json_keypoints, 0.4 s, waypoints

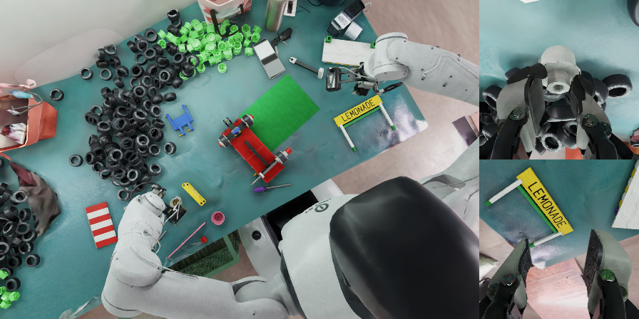R 370 -340 258, 0 1 -100, 86 -50 0, 50. L 379 455 79, 20 7 -98, -35 94 0, 21. Camera 296 130 1265, 4 -2 -100, -48 -88 0
{"right": {"points": [369.7, -340.9, 378.1, 339.9, -322.7, 258.1, 400.2, -357.7, 258.1]}, "left": {"points": [355.5, 446.2, 196.0, 371.9, 474.1, 78.7, 386.1, 436.2, 78.6]}}

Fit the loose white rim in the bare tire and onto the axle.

{"right": {"points": [369.8, -341.0, 378.0, 339.8, -322.6, 258.1, 400.2, -357.8, 258.0]}, "left": {"points": [292.2, 495.5, 220.0, 309.1, 516.3, 102.6, 318.7, 498.8, 102.6]}}
